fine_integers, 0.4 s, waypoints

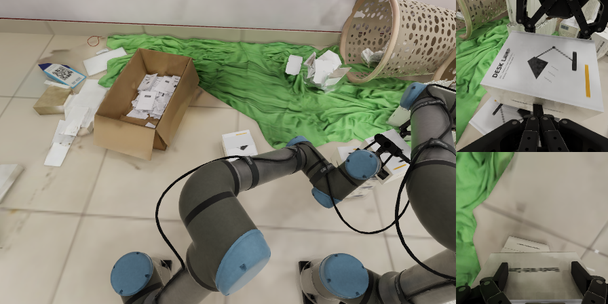R 409 -611 228, -8 19 -98, -93 -37 0, 88. L 359 -478 230, 42 -56 -71, -80 -60 -1, 0. Camera -105 25 1048, 53 1 -85, 1 -100 0
40942,-61101,22819,-24998,16893,2570,8760,35871,-47785,23006,23537,-11812,9666,37

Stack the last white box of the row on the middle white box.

40542,-58634,22825,-24151,17809,2507,8720,36640,-45175,23336,22752,-12669,9449,10
